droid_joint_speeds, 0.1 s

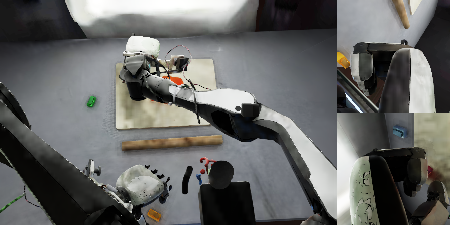R joints -21 -139 130 100 51 -132, 552 167 24, 26 68 -68, -93 36 0, 43, tips 43 106 70, 44 39 76, 27 74 5, 42 71 -8, 54 69 -23. L joints 93 -56 20 -6 -68 90, 111 114 54, -23 -21 -95, 82 -56 -7, 60, tips 0 -112 82, -1 -27 83, 20 -69 19, 39 -66 14, 58 -65 9. Camera -102 93 1013, 45 -3 -89, -7 -100 0

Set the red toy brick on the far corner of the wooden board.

[0.18, 0.35, -0.67, 0.19, 0.33, -0.17, 0.48, 0.000, 0.000, 0.000, 0.000, 0.000, 0.000, 0.000, 0.000, 0.000, 0.000, 0.000, 0.000, 0.000, 0.000, 0.000, 0.00, 0.00, 0.00, 0.00, 0.00, 0.00, 0.33, 0.000, 0.000, 0.000, 0.000, 0.000, 0.000, 0.000, 0.000, 0.000, 0.000, 0.000, 0.000, 0.000, 0.000, 0.000]
